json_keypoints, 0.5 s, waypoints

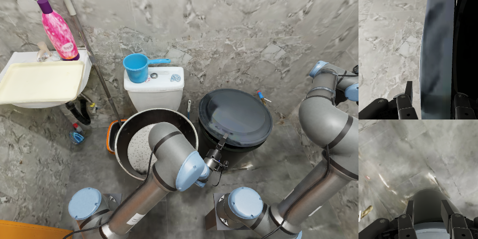R 469 -833 786, 0 0 -100, -91 41 0, 36. L 398 -332 615, 81 -56 18, 16 -9 -98, 42. Camera -144 -29 1620, 55 -3 -84, -1 -100 2
{"right": {"points": [469.4, -833.8, 906.0, 494.8, -844.9, 785.9, 443.3, -821.9, 786.2]}, "left": {"points": [301.4, -264.4, 593.3, 403.2, -334.4, 584.4, 393.6, -329.1, 645.0]}}

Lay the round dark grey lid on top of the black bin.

{"right": {"points": [469.4, -833.9, 906.0, 494.7, -845.0, 785.9, 443.6, -822.1, 786.0]}, "left": {"points": [258.6, -235.0, 575.8, 359.6, -304.5, 558.0, 353.6, -301.5, 619.3]}}
